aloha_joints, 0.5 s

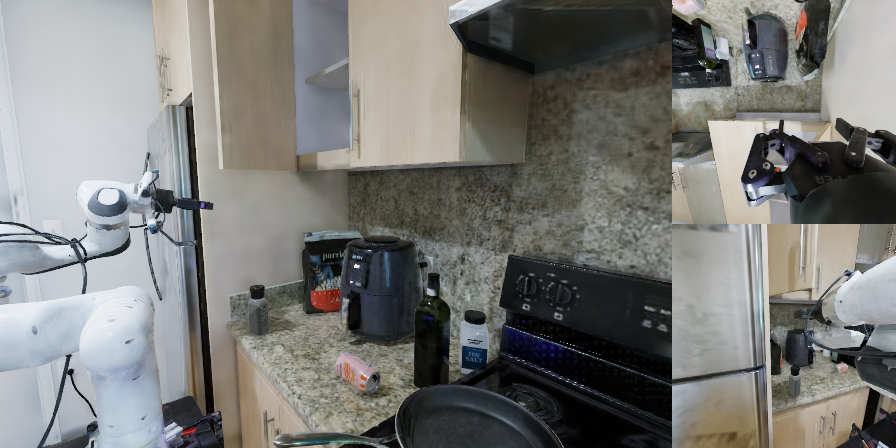R joints -11 -85 62 -142 5 140 56, 299 362 472, 97 -19 -16, 19 98 -1, 88. Camera -46 -740 552, 61 78 -13, 79 -62 -2
[-0.193, -1.492, 1.076, -2.478, 0.080, 2.446, 0.980, 1.00]

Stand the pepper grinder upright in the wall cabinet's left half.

[-0.072, -1.403, 1.141, -2.656, 0.088, 2.625, 1.026, 1.00]
